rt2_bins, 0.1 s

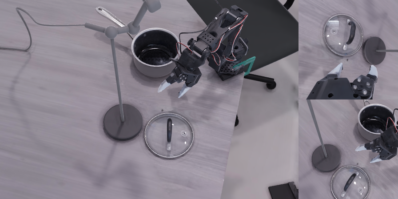R 213 73 93, 46 17 -87, 86 -33 39, 57. Camera 529 541 990, -23 -46 -86, -90 44 0

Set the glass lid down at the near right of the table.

0 137 140 127 135 133 120 163
